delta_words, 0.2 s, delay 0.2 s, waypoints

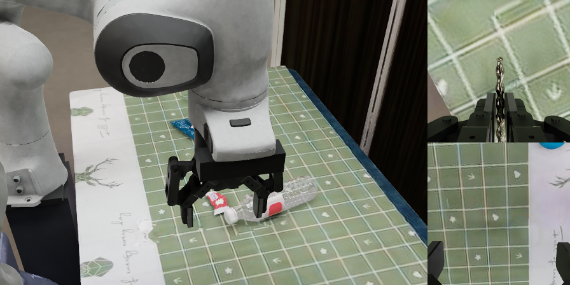R 13 468 485, -1 100 1, -98 -1 -20, 85. L -177 722 1347, 2 100 1, -19 1 -98, 7. Camera 775, 0 59 81, 100 0 0

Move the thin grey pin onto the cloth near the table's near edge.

L left 6 up 9 near 10 ccw 1 tipleft 1 close 7
